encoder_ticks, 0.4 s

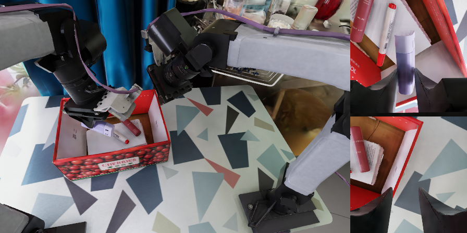R joints 48 97 85 -45 11 17, 294 -24 177, 50 26 -83, 46 -89 0, 36. L joints -27 92 81 -79 16 89, 242 172 161, -12 -24 -96, -90 44 0, 23. Camera -82 58 569, 60 -19 -78, -18 -98 10
2589,3157,3018,1536,2176,2241,36,1737,3089,2964,1150,2226,3058,23

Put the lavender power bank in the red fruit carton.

2589,3157,3018,1536,2176,2241,37,1764,3138,2863,1253,2233,3201,0
